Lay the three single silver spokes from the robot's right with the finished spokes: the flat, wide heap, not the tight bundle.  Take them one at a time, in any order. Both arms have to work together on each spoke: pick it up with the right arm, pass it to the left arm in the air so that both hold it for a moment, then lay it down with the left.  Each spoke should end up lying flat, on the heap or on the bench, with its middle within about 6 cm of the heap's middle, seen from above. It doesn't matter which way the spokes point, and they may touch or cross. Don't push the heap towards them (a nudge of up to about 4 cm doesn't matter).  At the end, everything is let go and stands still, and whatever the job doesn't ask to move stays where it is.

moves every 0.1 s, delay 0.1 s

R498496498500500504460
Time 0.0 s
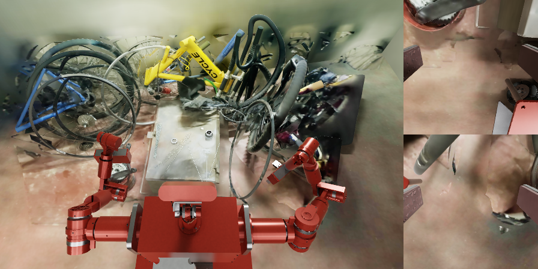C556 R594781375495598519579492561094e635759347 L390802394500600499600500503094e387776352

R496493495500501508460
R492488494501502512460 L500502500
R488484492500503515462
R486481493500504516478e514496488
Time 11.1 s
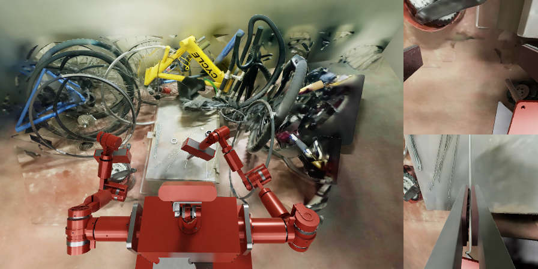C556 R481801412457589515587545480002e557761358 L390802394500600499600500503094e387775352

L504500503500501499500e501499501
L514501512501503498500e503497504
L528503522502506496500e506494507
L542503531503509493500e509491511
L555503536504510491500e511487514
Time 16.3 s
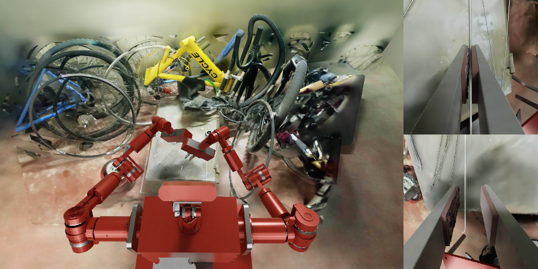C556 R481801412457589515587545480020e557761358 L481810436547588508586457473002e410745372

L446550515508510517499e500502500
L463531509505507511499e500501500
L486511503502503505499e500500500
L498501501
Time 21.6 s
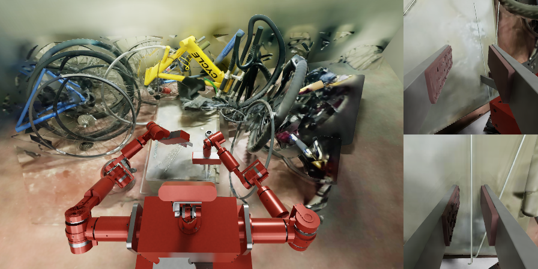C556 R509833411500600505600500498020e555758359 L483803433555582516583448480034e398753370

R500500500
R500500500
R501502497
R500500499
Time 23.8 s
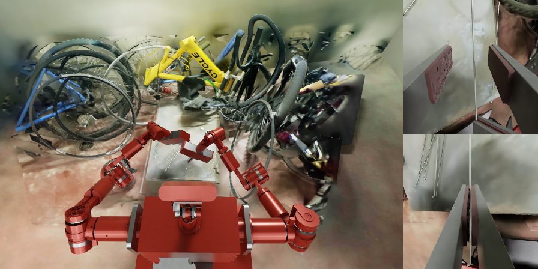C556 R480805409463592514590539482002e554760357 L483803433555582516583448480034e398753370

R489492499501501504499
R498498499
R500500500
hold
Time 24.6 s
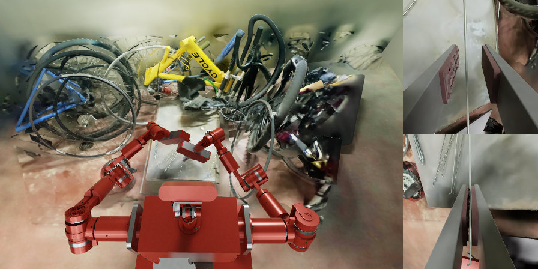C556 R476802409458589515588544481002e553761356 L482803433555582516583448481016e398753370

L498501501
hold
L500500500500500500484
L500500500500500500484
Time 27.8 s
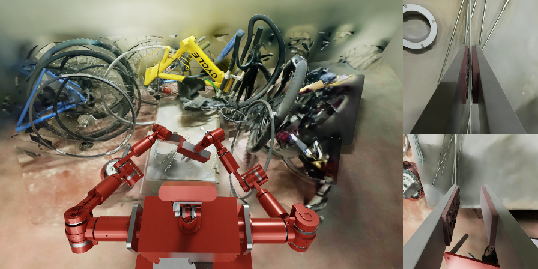C556 R476802409458589515587545481020e553761356 L466828449530592524592478467002e411747371

hold
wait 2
L500503501
L500506501
L501503500500501499514
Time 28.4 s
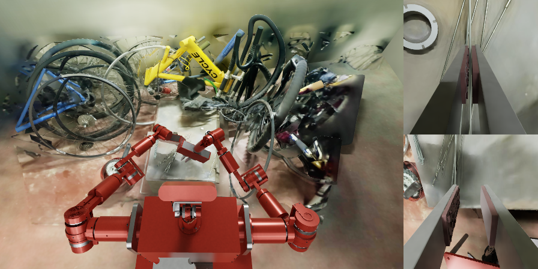C556 R476802409458589515587545481020e553761356 L466829449529592524592480467002e412747371

L501500500500501499512
L500500500500500500505
hold
hold
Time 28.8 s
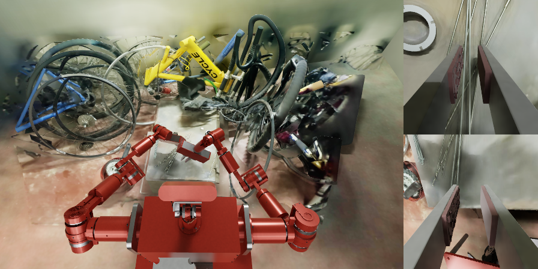C556 R476802409458589515587545481020e553761356 L466829449530592524592479466014e412747371

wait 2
L505489494497499497500
L510478489495498495500
L515470484493498492512
L519466478491498490512
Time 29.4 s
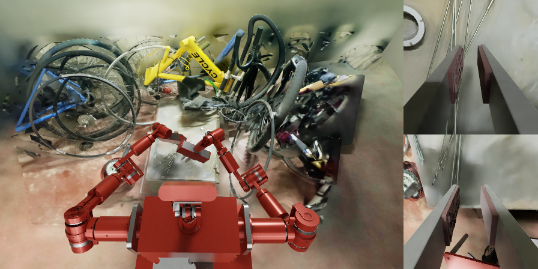C556 R476802409458589515587545481020e553761356 L470823446535591520591472468018e410747372

L520465476490497489512
L521465476490497489509e487495503
L518471481492499490500e489494503
L514476485494500492500
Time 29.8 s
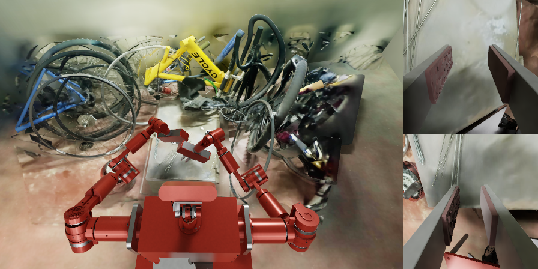C556 R476802409458589515587545481020e553761356 L480806435551586508585451478034e404746373

L507487492497499496500
L501497498
hold
hold
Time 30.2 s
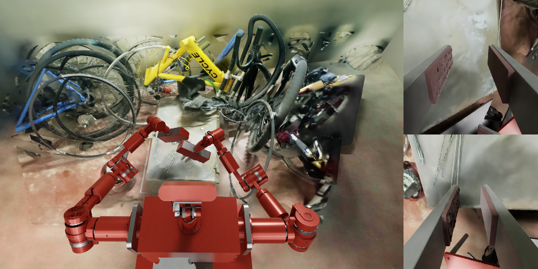C556 R476802409458589515587545481020e554761356 L481803433554584506583448480034e403746373

hold
R537536503497502487500e508503502
R614593503491505462500e522509505
R589568501493504471500e517507504
R568540497494503480500e512504503
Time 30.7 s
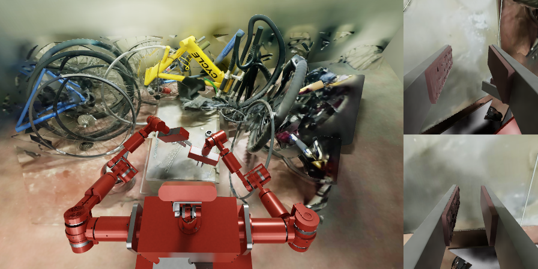C556 R501824410487599510595515474020e558763357 L481803433554584506583448480034e403746373

R543524498496501487500e507502502
R514507500499501496500
R498499500
hold
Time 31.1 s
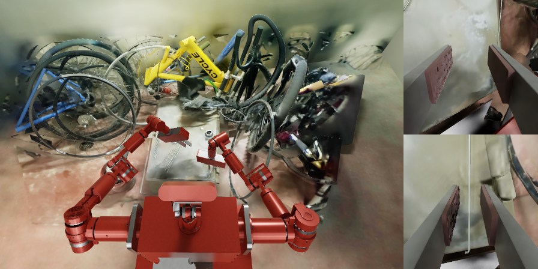C556 R516832409502600505596500472020e561764358 L481803433554584506583448480034e403746373

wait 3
R499501500
R499502500
R500502500
R500502500
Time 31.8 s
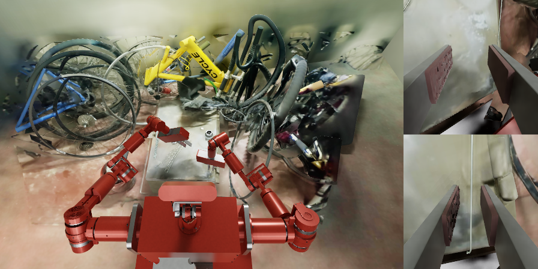C556 R515832409502600506596500472020e561764358 L481803433554584506583448480034e403746373

R500502500
R500502500
R500503500
R500503500
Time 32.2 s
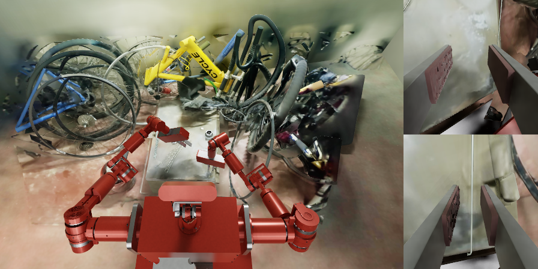C556 R515833409501600506596500472020e561764357 L481803433554584506583448480034e403746373

R500502500
R500502500
R500502501
R500500500
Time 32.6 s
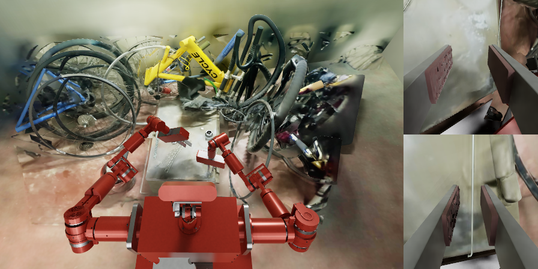C556 R515833409501600506596500472020e560764357 L481803433554584506583448480034e403746373

R500500500
R500500500
R501499500
hold
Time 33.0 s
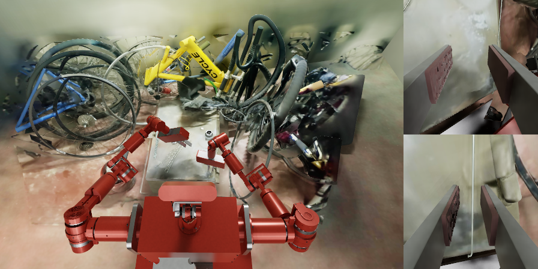C556 R515833409501600506596500472020e560764357 L481803433554584506583448480034e403746373

hold
hold
R500501500500500500480
R500500500500500500480
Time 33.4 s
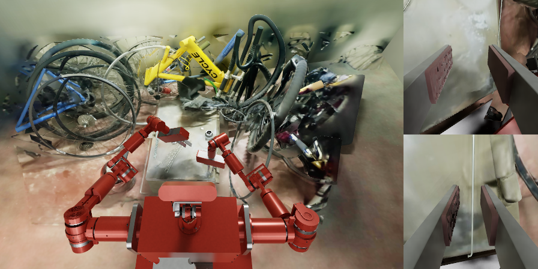C556 R516833409502600506596500473005e561764357 L481803433554584506583448480034e403746373

R499500501500500500495
hold
hold
hold
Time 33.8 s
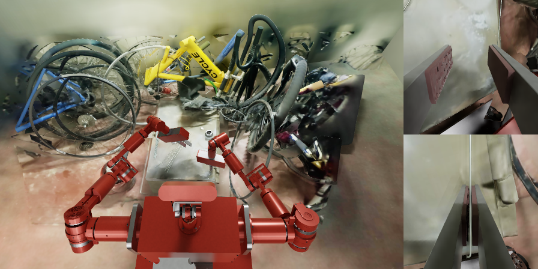C556 R516833410502600506596500473002e561764358 L481803433554584506583448480034e403746373

R492490500501500503499
R485480501502499505499
R476474502502499508499
R468471502503499510499
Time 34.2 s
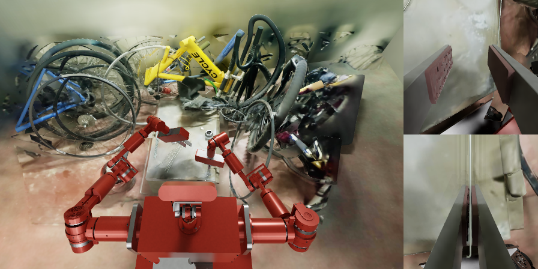C556 R510827410495600508596507474002e560763358 L481803433554584506583448480034e403746373

R465471502503498511499
R464472502503498512499
R463473503503498512499
R463473502503498512499
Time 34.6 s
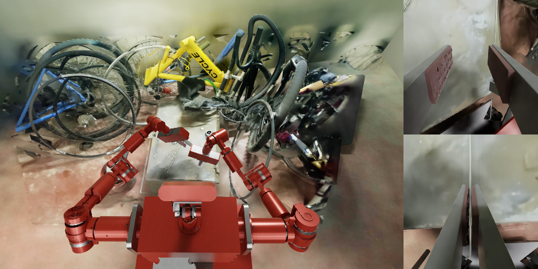C556 R496816410479597511595523477002e558762358 L481803433554584506583448480034e403746373

R463473502503499513499
R462474502503499513499
R471480502503498509499
R479485501502499507499
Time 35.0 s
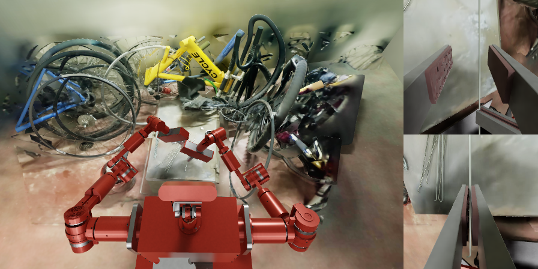C556 R480806411462591515589541480002e555760357 L481803433554584506583448480034e403746373

R489492501501500504499
R497499500
hold
hold
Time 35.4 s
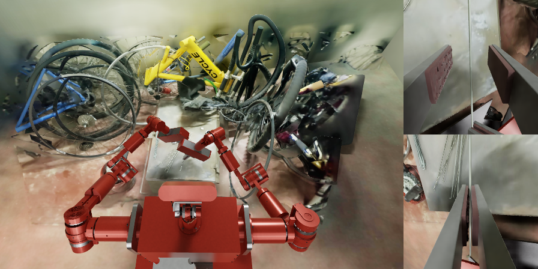C556 R476802412457589516587545481002e554760357 L481803433554584506583448480034e403746373

hold
L501501500500500500482
L502502500500500500482
L502502500500500500495
hold
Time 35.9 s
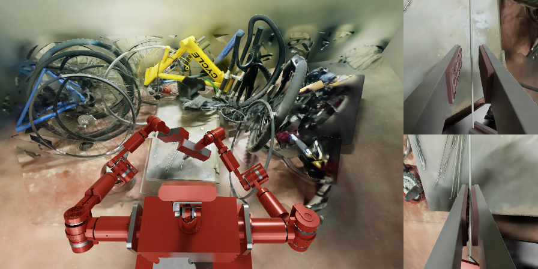C556 R476802412457589516587545481002e554760357 L481803433554584506583448480016e403746373

L500501500500500500484
L500501500500500500484
hold
hold
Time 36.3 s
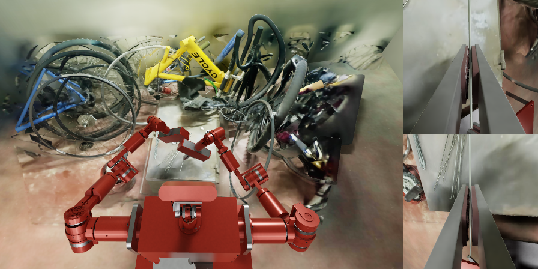C556 R476802412457589516587545481002e554760357 L482803433554584505583448481002e403746373

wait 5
R500500500500500500519
R501500500500500500519
R500500500500500500510
hold
